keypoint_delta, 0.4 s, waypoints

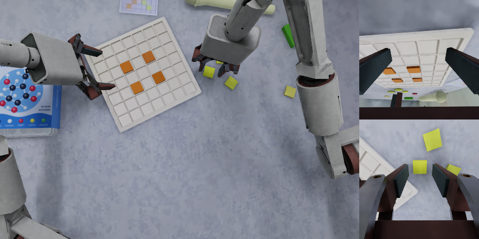R 111 556 184, -1 100 0, 96 0 -27, 40. L -142 580 183, 44 88 18, -37 0 93, 78. Camera 587, 6 99 11, 100 -6 0

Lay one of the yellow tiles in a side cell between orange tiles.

R499511499496500502504500500 L500502498499499502498501501
